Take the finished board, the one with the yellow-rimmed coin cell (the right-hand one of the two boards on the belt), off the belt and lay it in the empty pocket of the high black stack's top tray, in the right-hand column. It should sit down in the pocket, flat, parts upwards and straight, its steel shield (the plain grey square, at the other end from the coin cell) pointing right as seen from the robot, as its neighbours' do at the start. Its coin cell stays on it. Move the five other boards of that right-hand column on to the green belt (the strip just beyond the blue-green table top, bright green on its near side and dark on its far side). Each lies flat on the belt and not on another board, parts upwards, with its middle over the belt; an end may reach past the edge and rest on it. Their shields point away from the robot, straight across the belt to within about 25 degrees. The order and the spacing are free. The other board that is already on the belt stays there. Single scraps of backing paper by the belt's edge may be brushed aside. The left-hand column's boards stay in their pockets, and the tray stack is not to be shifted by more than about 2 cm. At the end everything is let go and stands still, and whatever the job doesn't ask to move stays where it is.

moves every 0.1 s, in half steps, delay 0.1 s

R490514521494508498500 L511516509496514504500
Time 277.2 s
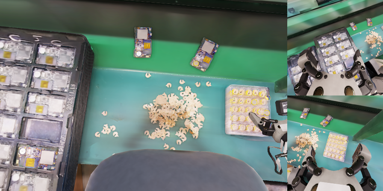C578 R596705286483559579598503519121e575692170 L400666305536557573590500456121e391670197

R479526540490518497500 L521532518491528509500
R451534572488522499460 L534550529485540513460e434428527
R439544591486524501460 L541562535485550517460e423404542
R426548606486522503460 L543578533482556523460
R428556608484526503460 L541578537484554523460
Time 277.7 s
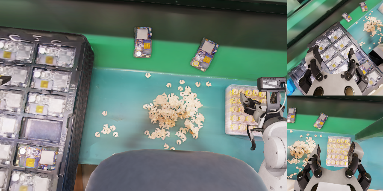C578 R586718306505571570600500492071e567696189 L411681313553572546561505421069e380654208

R426558610484526503460 L541570541490554525462
R424560610482526505475 L539570541492554527477
R426562608482528505490 L539572537499548534492
R451534568490516505500 L512556523500536526500e496362585
R476506526 L487542511495530518500e501364570
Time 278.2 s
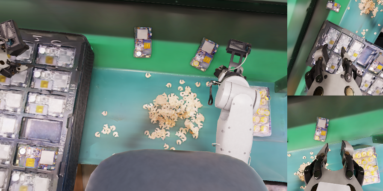C578 R572731327516580558596501472039e557696216 L424692321555579527533509406039e376637228

R477528544492514503500 L486558521496544526500e533334618
R461552571486524503500 L489580533499558534500e557346646
R442552581486520505500 L487600543502572546500e583362668
R460542557490512505500 L467598541504570550500e587372660
R477538534494506504500 L447588538506564552500e587384642
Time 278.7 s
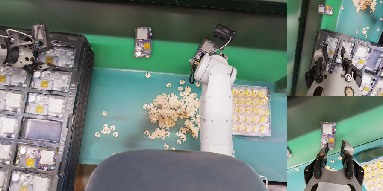C578 R565743341523585547590500457039e552690230 L436706325557581514509510401039e381626243

R493522515e510490521 L426558532506550548500e572396605
R494506504e513498509 L420526524505534540500e551418568
R502498502 L435502517504516526500e529448532
L475494510503502510500
hold
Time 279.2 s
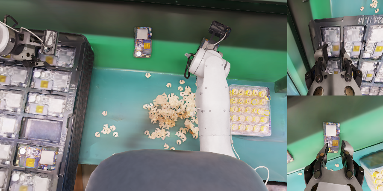C578 R564745342522586547590501456039e552688234 L426711328542591507489513401039e389616256

hold
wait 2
R502522500 L502520498
R504542500 L502538498500502498500
R504546498 L502542494
R502538500 L498536496
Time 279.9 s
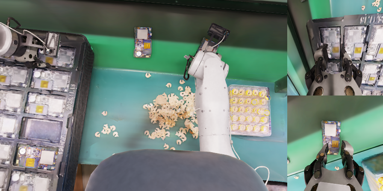C578 R564751342522586547590501456039e553688234 L427716328542590507488513402039e390617257

R502522502 L500524498e515496517
R500512500 L498516496e515488515
R500504502e514500505 L496508498
R500504502e514500505 L498504500
R504502502500500498461 L498504500498500500461
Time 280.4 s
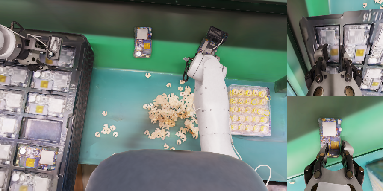C578 R564755342522586547590501456039e554688235 L427719328542590507488513402039e392617260

R502502500498500498461 L498504500498500500461
R502502500498500498472 L498504498500500502471
R502502498500500500472 L498504496500500502471
R502502498500500500472 L498504496500500500471
R502494498 L498496496
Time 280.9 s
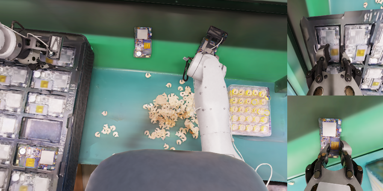C578 R564755342522586546590500456029e554688235 L427719328542590507488513402030e393616260

R502486500 L498488496
R500470502 L498472498e502474500
R498458504 L500458504e504466498
R500456504 L500454506
R500458502 L502458504
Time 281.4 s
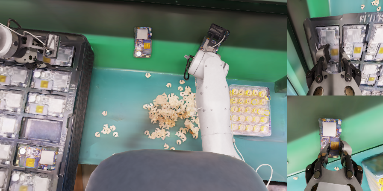C578 R565748342522586545590500456029e555688235 L427713328542590506488512402030e392613259

R500474502 L500474502
R498488504e510502501 L502488502
Re510500501
R500496504
R500496504
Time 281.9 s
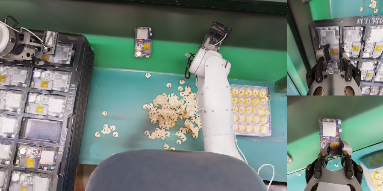C578 R565746341523586546590500456029e556689234 L427710328542590506488513402030e392611258

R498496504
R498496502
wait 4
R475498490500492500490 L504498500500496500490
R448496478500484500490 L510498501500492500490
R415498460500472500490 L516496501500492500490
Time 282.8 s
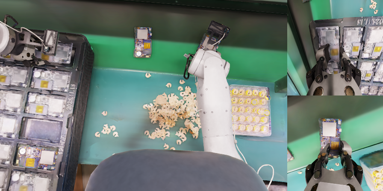C578 R560744340520586548592500461029e555690231 L428710328542591507491512401030e392610258

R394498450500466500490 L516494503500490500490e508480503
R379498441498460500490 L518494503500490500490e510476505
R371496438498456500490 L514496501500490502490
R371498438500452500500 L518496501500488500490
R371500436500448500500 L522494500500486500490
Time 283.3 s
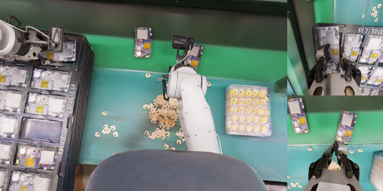C578 R529742327501585552600500498000e552694221 L432708328541591512501512401030e392607258

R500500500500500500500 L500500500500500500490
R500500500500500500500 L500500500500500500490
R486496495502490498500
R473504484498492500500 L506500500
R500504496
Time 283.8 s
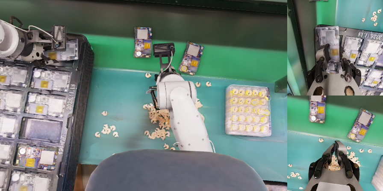C578 R522741324496585552600500508000e551695218 L433708328540591513505512401030e393606257

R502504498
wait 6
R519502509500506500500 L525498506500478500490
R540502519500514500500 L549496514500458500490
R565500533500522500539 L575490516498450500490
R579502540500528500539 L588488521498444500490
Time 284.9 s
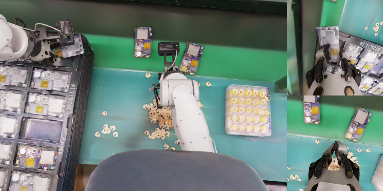C578 R529742327501586551600500498009e552694220 L441708332534591524532512406030e395605259

R588504543500532500529 L610482524500444500490e533502532
R590504543500530500511 L620480525500444500490e545512541
R575504538500526500500 L633492528498444496490
R563506531500522500500 L631506534498446496490
R536514519500512500500e516492523 L601552536500448498490
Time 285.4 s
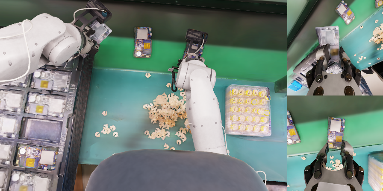C578 R549744336513586549596500474039e554692227 L469706341516591538578512439030e409609269

R521520512500506500500e515494515 L575594538500448500490
R512514505 L539628531496454500490e575620536
R504504502 L520636529498464498490e562630517
L502636524498468498490
L504630520498472498490
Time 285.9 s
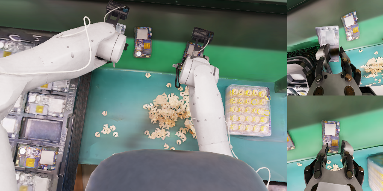C578 R552747338515586549596500471039e555691229 L479735350500591541596512473030e430631278

L501604514500482498490
L499582508500490500490
L498552506500494500490
L502534502
L500514504502498500514
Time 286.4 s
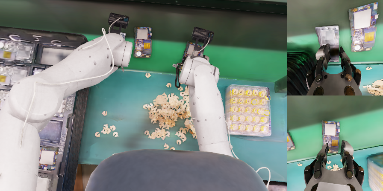C578 R552747338515586549596500471039e556691230 L479754351497591540598512482030e441647276

L500502504502500500510
L500498504500500500507
hold
Le494508496
Le492508497
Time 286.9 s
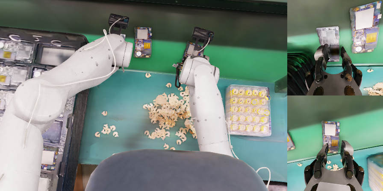C578 R552747338515586549596500471039e556691230 L479754352496591541598512482038e441647276

L502476496500500498500
L502448496
L511410487502512498500
L522390474502522496500
L517374465502526496500
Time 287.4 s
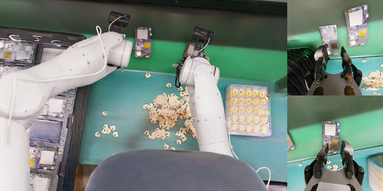C578 R552747338515586549596500471039e556691230 L482737346502592540596510473038e428636276

L509370457504526498500
L484376451504528496540e400428474
Re510500503 L466382446502532496540e390438456
Re510500503 L430408447502534494540
L410428449506538494540
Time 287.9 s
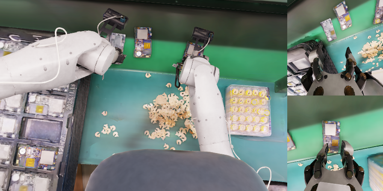C578 R552747338515586549596500471039e556691230 L475712332516592537586505449082e406621269

L382458449504538498538
L380470451502538496523
L374476454502536498508e407514385
L372480456502536498500e423524384
L387482465502530498500
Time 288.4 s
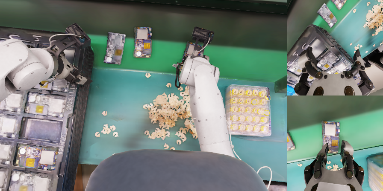C578 R552747338515586549596500471039e557691230 L446706315533591525561500421120e382617245

L396486474504524502500
L423484484504516502500
L439482489504508504500
L464486499504504506500
L481492510504500504500
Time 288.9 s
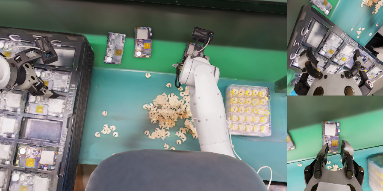C578 R552747338515586549596500471039e557691230 L430704308538590520550498413120e375619230

L491494511504502504500
L491494511504502506500
L491494511504502506500
L491494511504502506500
L492498507
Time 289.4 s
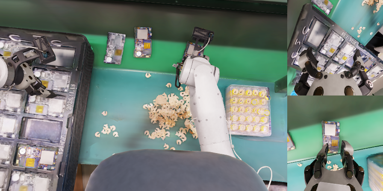C578 R552747338515586549596500471039e557691230 L430703309537590521549500413120e374619230

L494500504
hold
hold
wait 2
R500514504
R500530506500502500500
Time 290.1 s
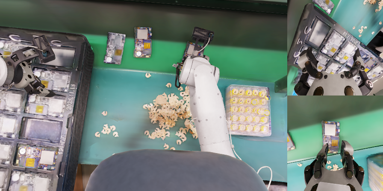C578 R552749339515586549596500471039e557691230 L429703310536591521549501413120e374619230

R500534502
R498528500
R498518500
R498512500
R500508500
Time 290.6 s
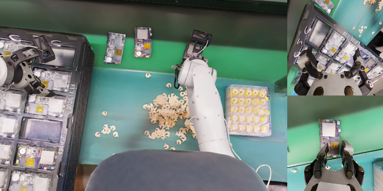C578 R552754339515586549595500470039e556690231 L429703310536591521549501413120e374619230

R500504500
R500502500500500500461
R498502500500500500461
R500502500500500500472
R500502500500500500472
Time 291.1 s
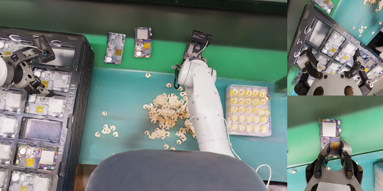C578 R552755339515586549595500470029e556690231 L429703310536591521549501413120e374619230

R500502500500500500472
R500494500
R500486500
R500470500
R500458502
R500456504
R500460502
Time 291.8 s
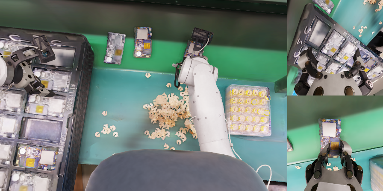C578 R552748338515586548595500470029e556691231 L429703310536591521549501413120e374619230

R502474502
R500488502
R502498500
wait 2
R475494488502486500490
R450492476502470500490
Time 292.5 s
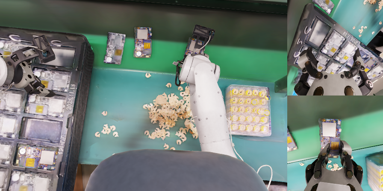C578 R550744338513586550597500474029e556691229 L429703310536591521549501413120e374619230

R415494458500466500490
R396494448500470498490
R375494441500470500490
R367494440498472502490
R365496440498468500490
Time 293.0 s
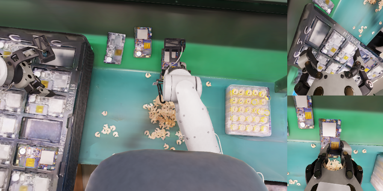C578 R524743326500586551600499501029e554694221 L429703310536591521549501413120e374619230

R363498440500460500490
R369506442500452502490
R375512443500448502490
R411530459500462500490 L514500499502484500500
R440546471500476500490 L526500500502468502500
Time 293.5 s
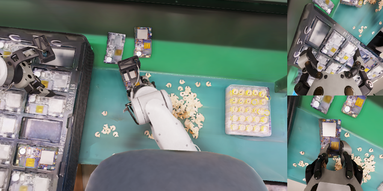C578 R493745313480586548592500540029e550695217 L429703311534591524554502416120e375619230

R473544484498488498490 L544500495500466500500
R489534491e509500509 L550500496500466502500
R496516500500500500514e513500509 L560502495500468502460
R502504504502498500512 L566502495500470502460
R504472506502498500509 L572504496500472502460
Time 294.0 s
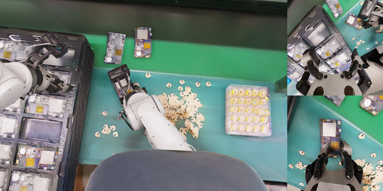C578 R489752310478586546590500545038e551695218 L441703311522591535579504439088e377619236

R506446506500498500500 L576502496500474502460
R543436515 L580506496500474502463e535514569
R584442518 L582508498500474502478e544522575
R621458513502508498500 L588522493498468500492
R628470500502516498500 L590530497498464500500
